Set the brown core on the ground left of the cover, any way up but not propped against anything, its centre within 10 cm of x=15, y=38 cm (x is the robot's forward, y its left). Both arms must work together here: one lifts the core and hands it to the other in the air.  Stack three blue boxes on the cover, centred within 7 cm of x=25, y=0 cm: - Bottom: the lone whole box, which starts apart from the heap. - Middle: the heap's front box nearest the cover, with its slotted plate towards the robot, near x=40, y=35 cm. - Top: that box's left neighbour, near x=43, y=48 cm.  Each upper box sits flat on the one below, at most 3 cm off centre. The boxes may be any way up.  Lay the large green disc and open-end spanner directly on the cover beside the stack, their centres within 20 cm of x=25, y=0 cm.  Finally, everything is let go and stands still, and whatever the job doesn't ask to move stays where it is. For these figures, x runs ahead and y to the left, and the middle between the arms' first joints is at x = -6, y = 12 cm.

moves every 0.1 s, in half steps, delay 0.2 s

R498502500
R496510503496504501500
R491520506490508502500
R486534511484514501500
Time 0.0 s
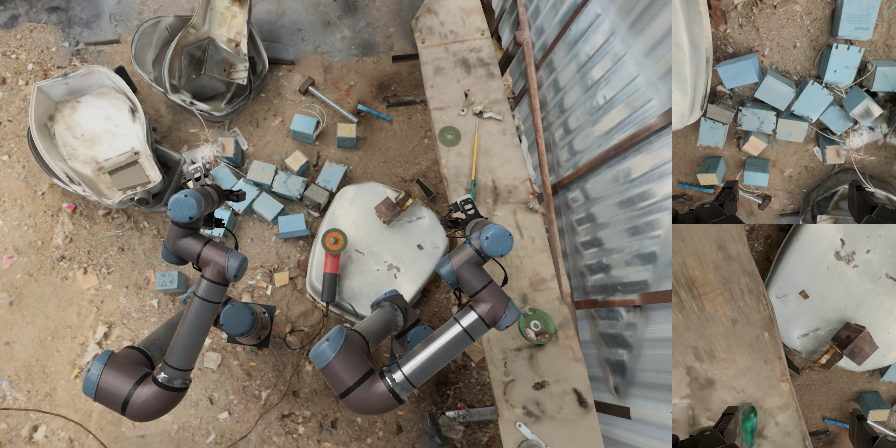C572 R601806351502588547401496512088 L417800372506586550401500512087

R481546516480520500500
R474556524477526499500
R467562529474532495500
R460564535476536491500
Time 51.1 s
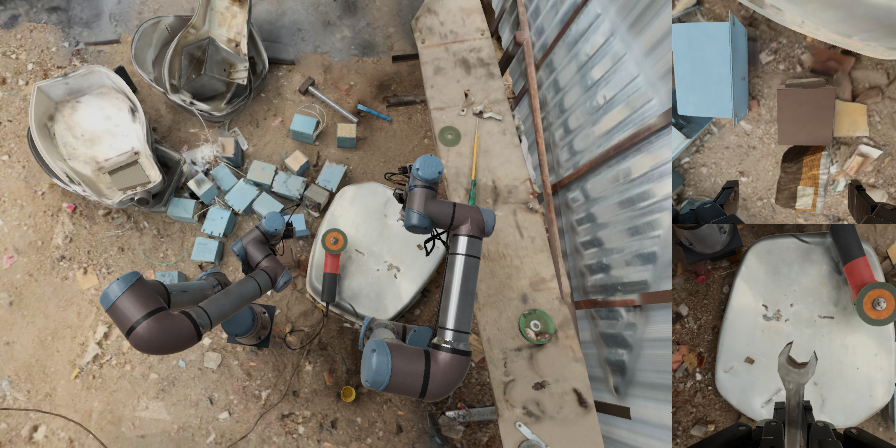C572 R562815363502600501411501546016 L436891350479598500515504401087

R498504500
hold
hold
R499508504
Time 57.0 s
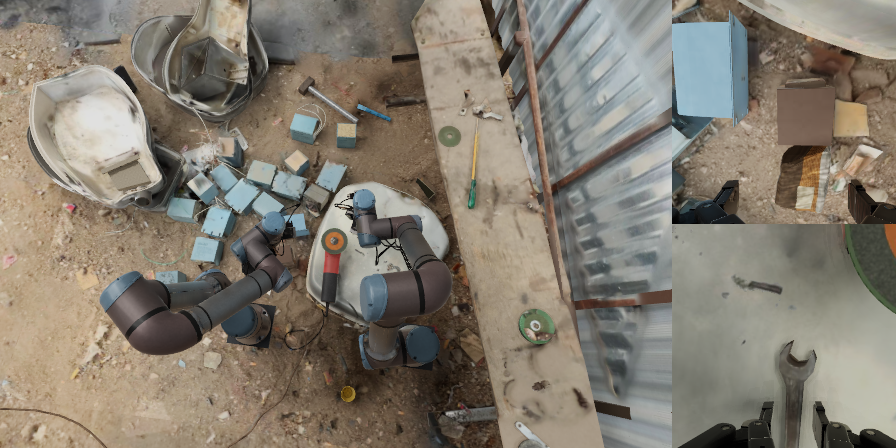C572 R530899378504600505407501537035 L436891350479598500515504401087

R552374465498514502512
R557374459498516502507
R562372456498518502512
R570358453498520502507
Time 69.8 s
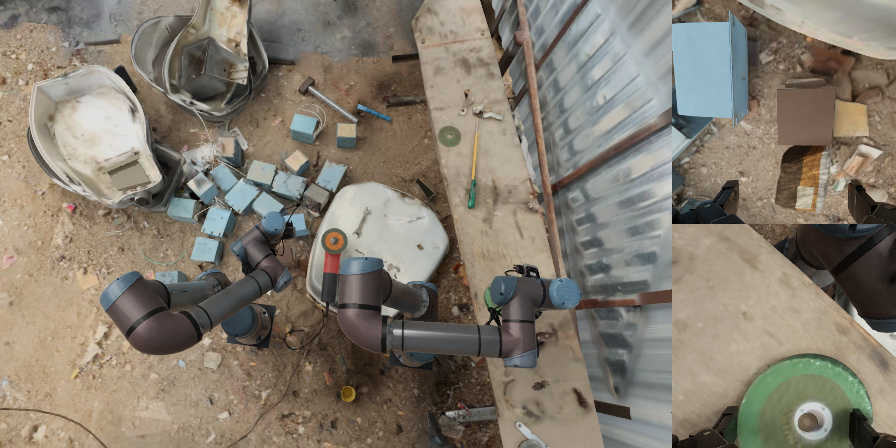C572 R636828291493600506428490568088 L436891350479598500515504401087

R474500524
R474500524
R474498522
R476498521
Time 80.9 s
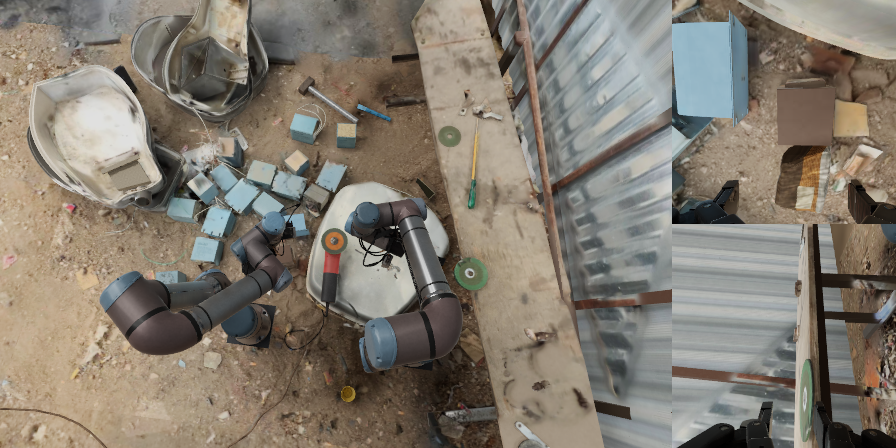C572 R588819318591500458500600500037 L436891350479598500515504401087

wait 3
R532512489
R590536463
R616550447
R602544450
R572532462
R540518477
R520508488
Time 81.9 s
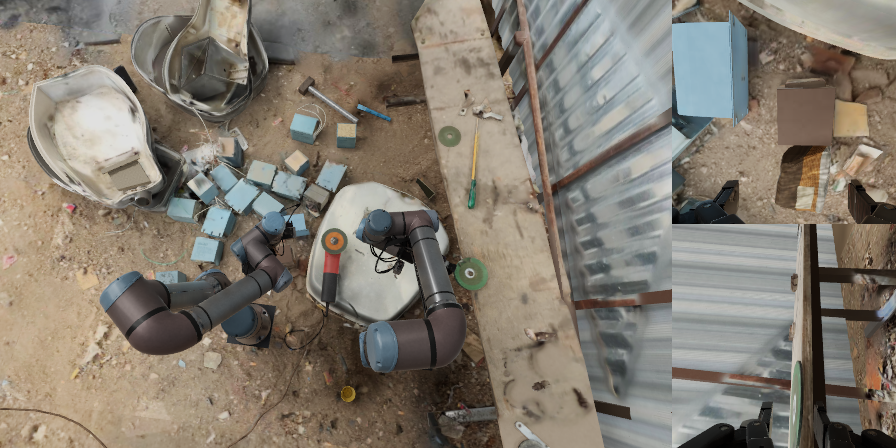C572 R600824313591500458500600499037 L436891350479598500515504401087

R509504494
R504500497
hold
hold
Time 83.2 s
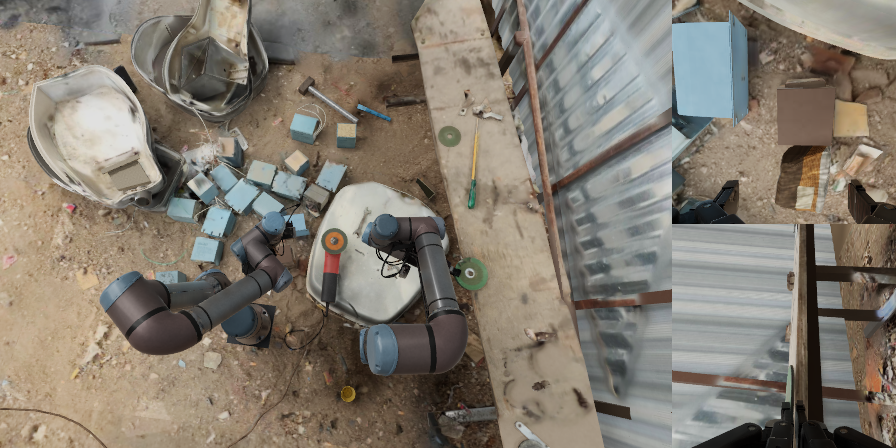C572 R603825311591500458500600500003 L436891350479598500515504401087

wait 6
R500490500
R500484500
R500452500
R500424500
R490398500501502504497
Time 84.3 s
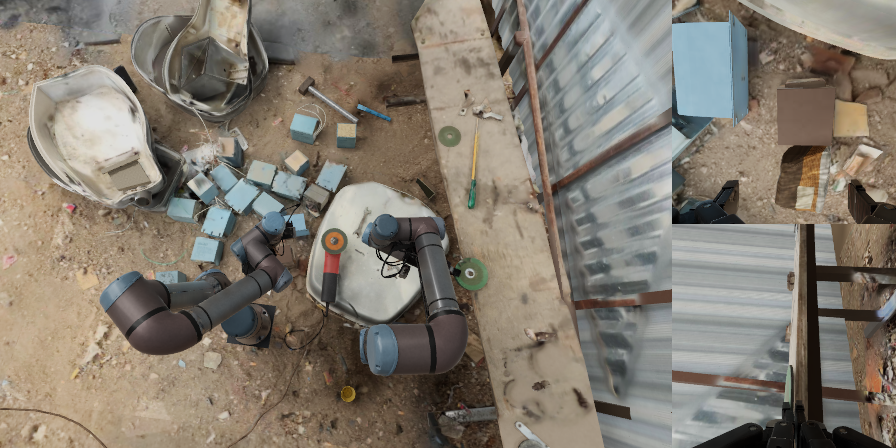C572 R603824311591500458500600500003 L436891350479598500515504401087

R478380501503502505497
R447370501507504515497
R420366500511504522497
R398364499514506528497
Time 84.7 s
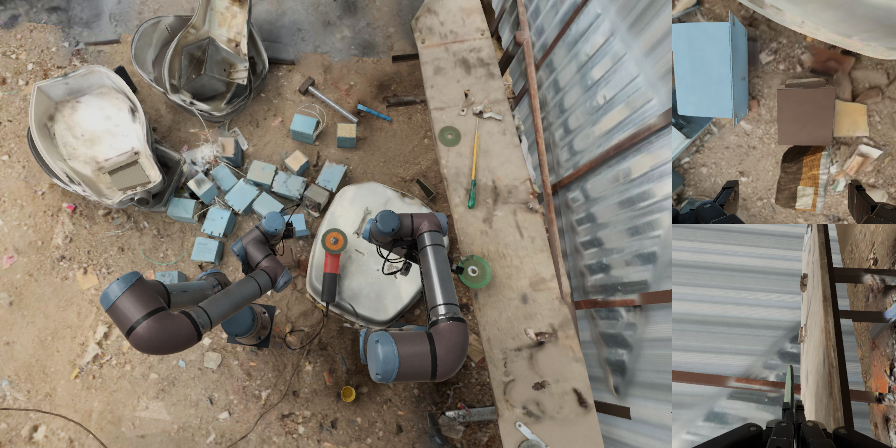C572 R601812311590501457499600500003 L436891350479598500515504401087

R385364498515506532497
R407396497514504526497
R436430497508502519497
R463460498506502511497
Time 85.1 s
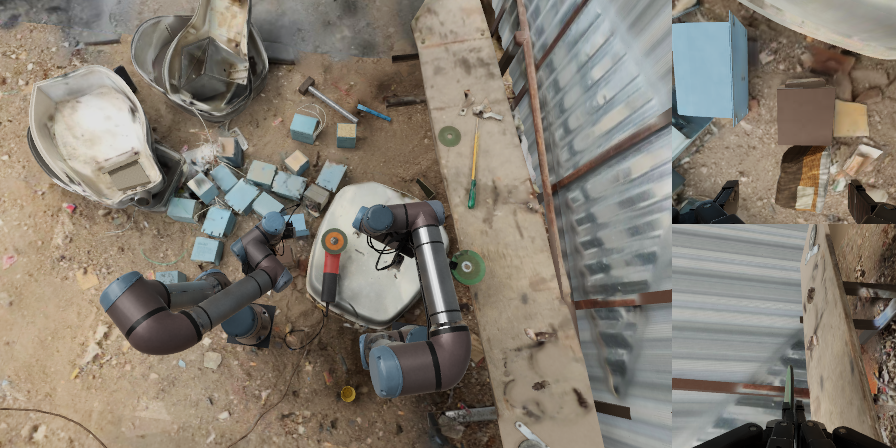C572 R591798312589512456489599505003 L436891350479598500515504401087

R481480498
R490490500
R496494501
R498496500
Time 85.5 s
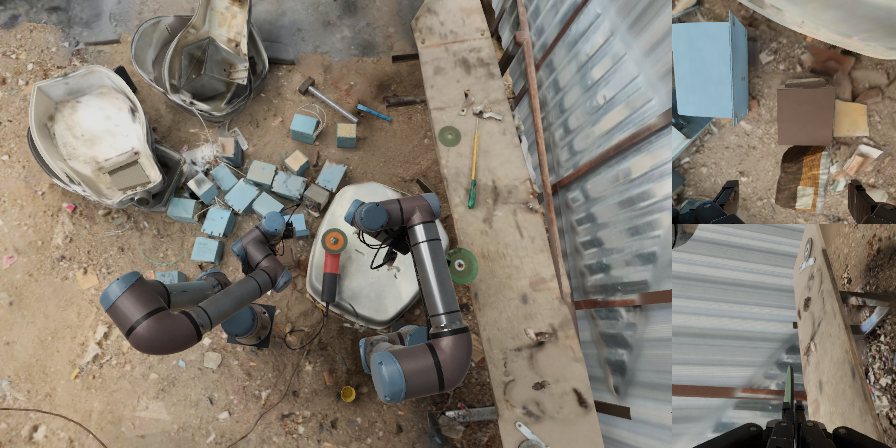C572 R585791311587519455483598509003 L436891350479598500515504401087

hold
hold
hold
hold
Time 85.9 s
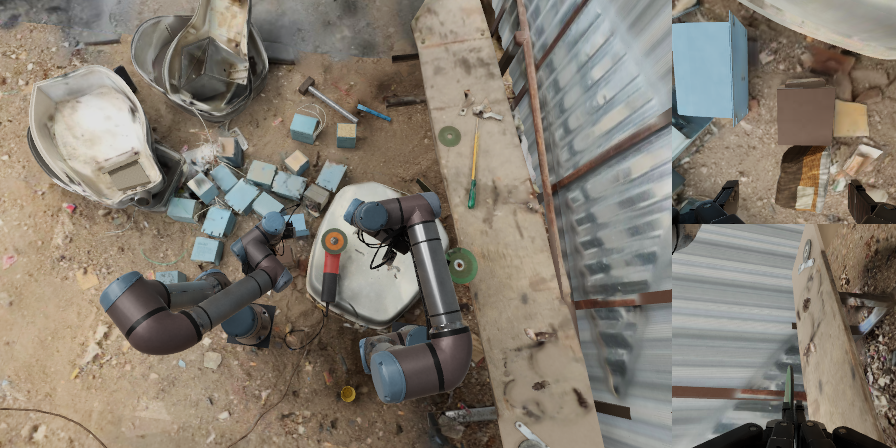C572 R584791311587519455483598509003 L436891350479598500515504401087

R499508504
R493524516502502502497
R483550536507508505497
R470584560512512508497
R458620582517518513497
R446654603522522516497
R436686624527526521497
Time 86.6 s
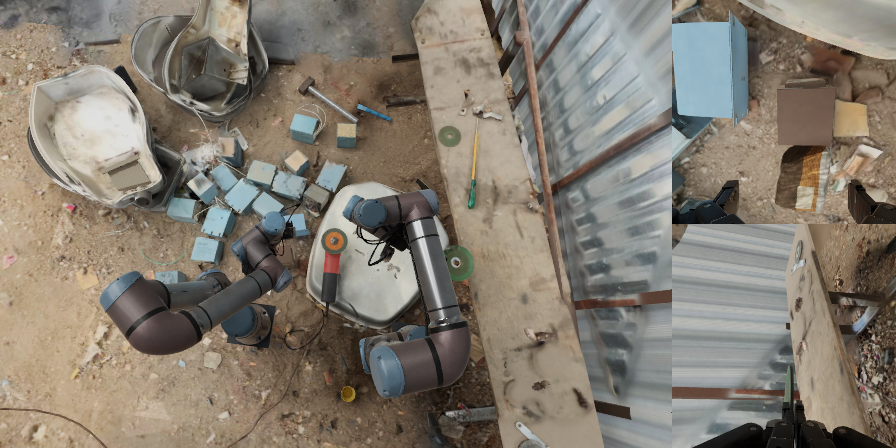C572 R583796315586522454482598512003 L436891350479598500515504401087

R429716638532530524497
R443674610525524519497
R439690617527524521497
R436706622528524525497
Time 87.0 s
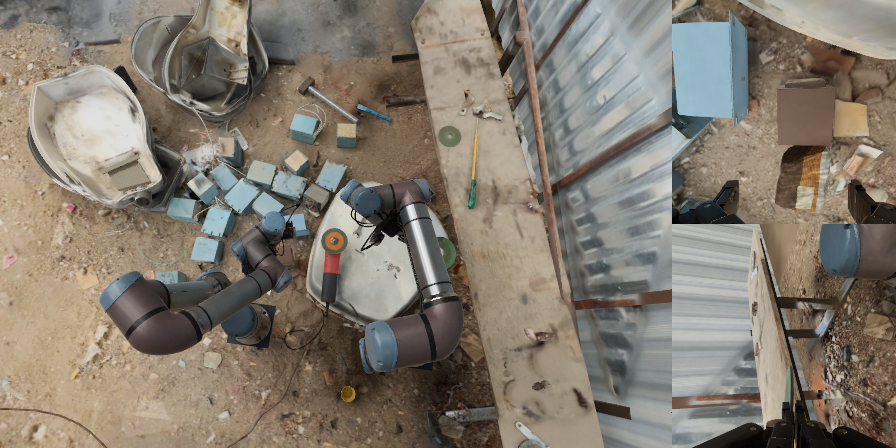C572 R575817329579533448476594524003 L436891350479598500515504401087

R428732636530526528497
R443688608525520523497
R440698611525520523497
R440700611527520523497
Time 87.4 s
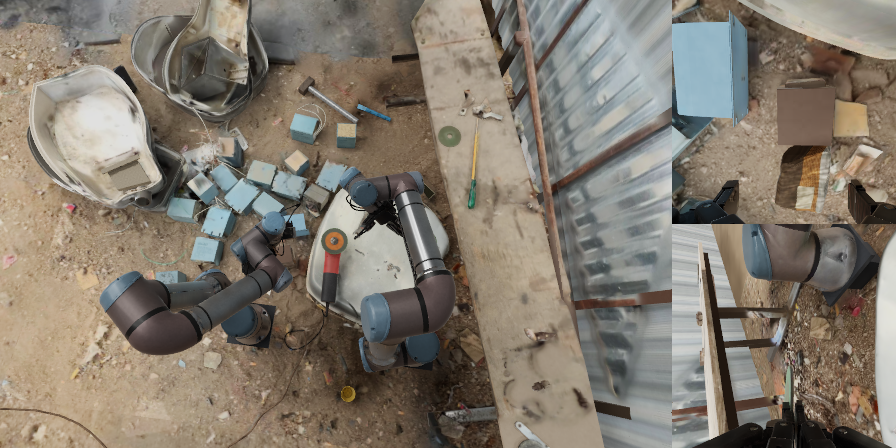C572 R567844345568548445470587539003 L436891350479598500515504401087

R438710613528520525497
R440710611528518527497
R445692599526516525497
R454662583521514522497
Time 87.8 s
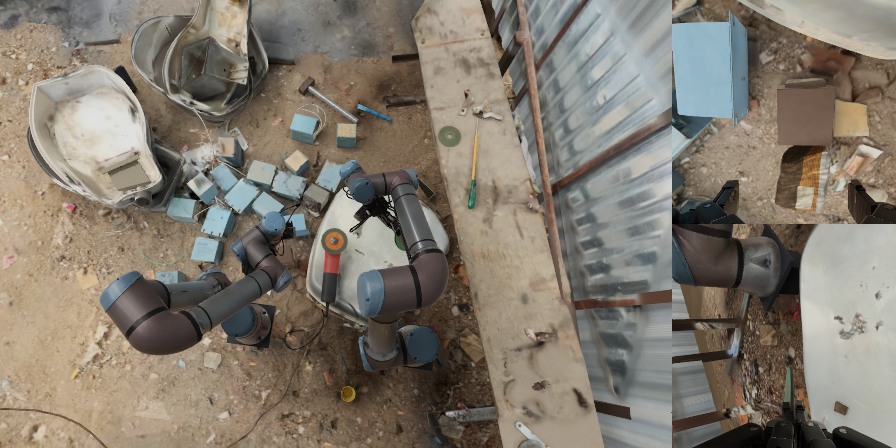C572 R561865357560559445466580549003 L436891350479598500515504401087

R466620560515510515497
R478578539510506510497
R487546523505504505497
R493524514
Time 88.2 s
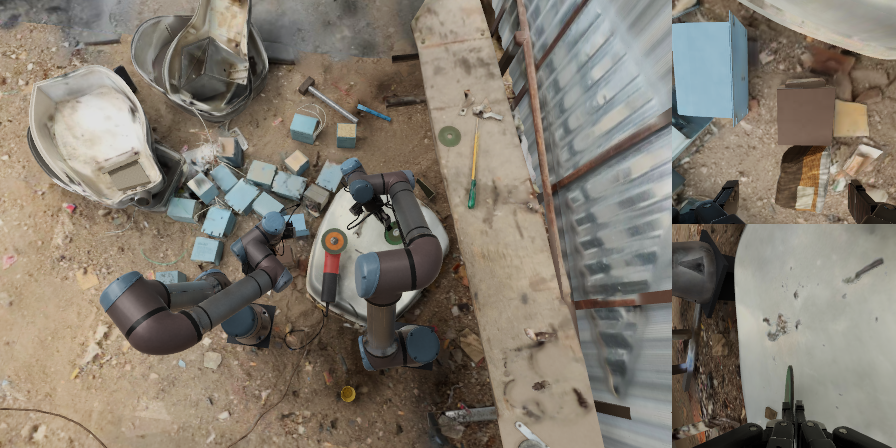C572 R555885367550569448462572558003 L436891350479598500515504401087

R497512507
R499504504
hold
hold
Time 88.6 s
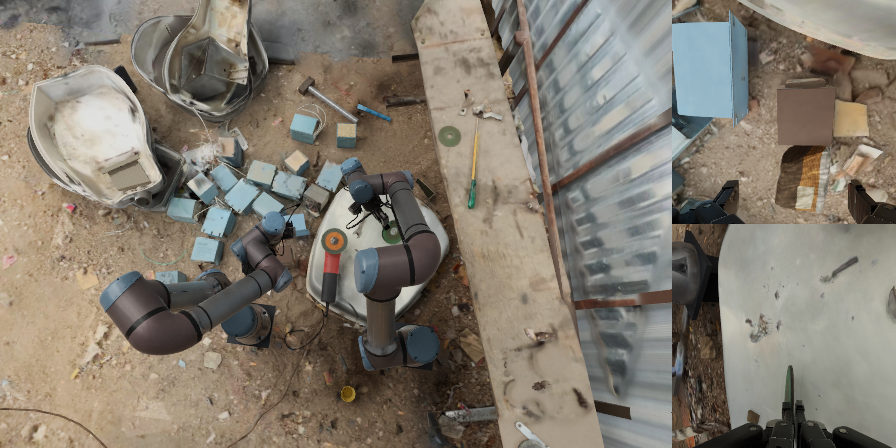C572 R554889369549570448462571560004 L436891350479598500515504401087

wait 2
R500504500
R500506500
R497514505500500500514
R494520509500500500510
R491524514500500500519
R488528519500500500519
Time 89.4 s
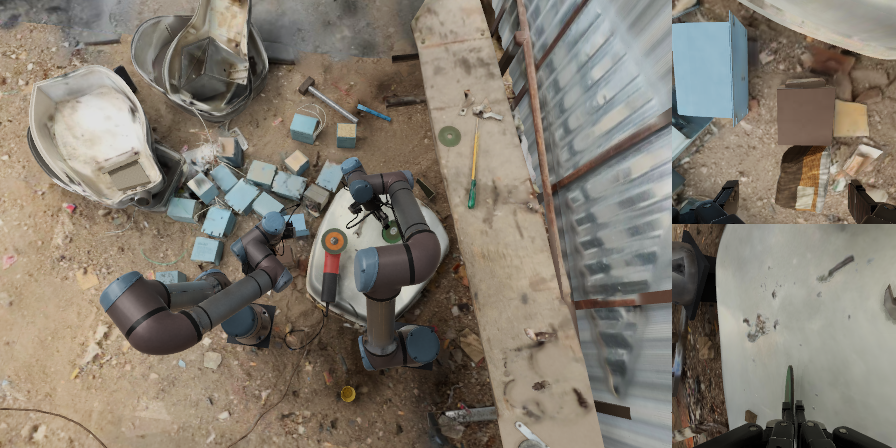C572 R553890370549571448462570560003 L436891350479598500515504401087

R484532522500498500508
R483534524500498500510
R484528522
R484530522
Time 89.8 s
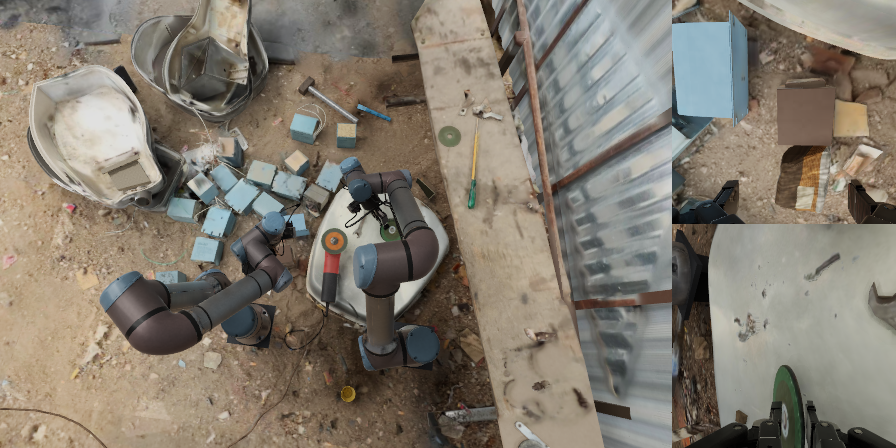C572 R552893372549571448462570560022 L436891350479598500515504401087

R485530524
R486526519
R484526522
R481526525
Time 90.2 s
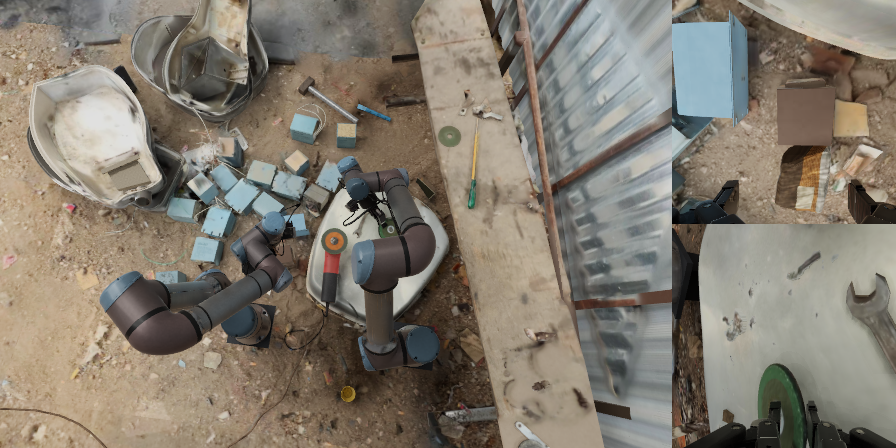C572 R550897375549571449461570560023 L436891350479598500515504401087

R482522522
R477502527
R474482532
R478432529
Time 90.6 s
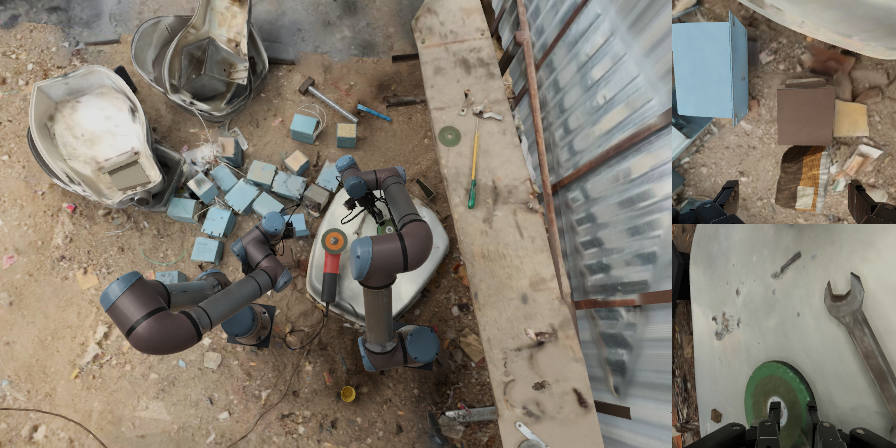C572 R549900377549571449461570560023 L436891350479598500515504401087

R483388524
R501354512508500507508
R519330502515500513508
R539322490523498522516
